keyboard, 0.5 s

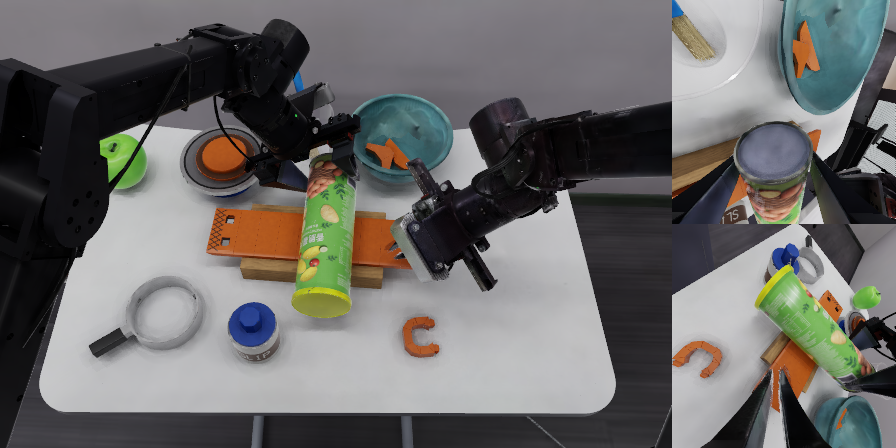R 73 614 347, -70 72 -5, -51 -45 74, 8. L -14 631 464, 52 85 -7, 85 -53 -5, 67. Camera 708, -1 85 53, 100 1 0

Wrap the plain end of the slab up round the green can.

R> d23 f16 w12 k13 e14 j3 x8 L> x17
